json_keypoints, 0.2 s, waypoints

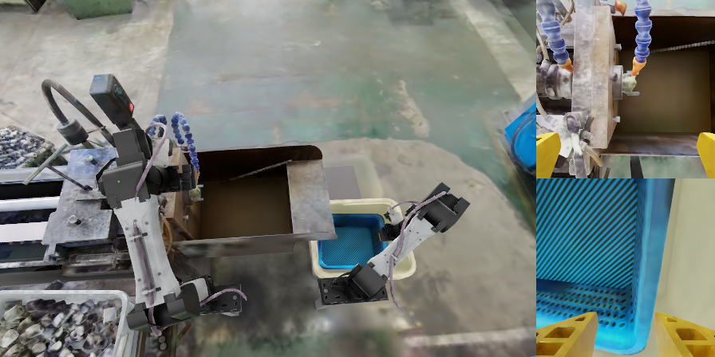R 216 -489 206, -3 17 -98, -6 -98 -17, 38. L 274 275 754, 50 0 -87, 1 -100 1, 94. Camera -89 32 1397, 47 -2 -88, -7 -100 -1
{"right": {"points": [219.1, -509.7, 324.5, 217.7, -460.2, 211.4, 214.5, -517.4, 201.3]}, "left": {"points": [214.0, 274.6, 858.1, 274.8, 217.7, 754.6, 273.1, 331.7, 753.7]}}

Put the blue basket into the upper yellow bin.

{"right": {"points": [216.1, -507.0, 403.3, 226.8, -458.2, 287.2, 222.7, -537.4, 280.8]}, "left": {"points": [214.0, 274.6, 858.3, 274.9, 217.7, 754.8, 273.3, 331.7, 754.0]}}
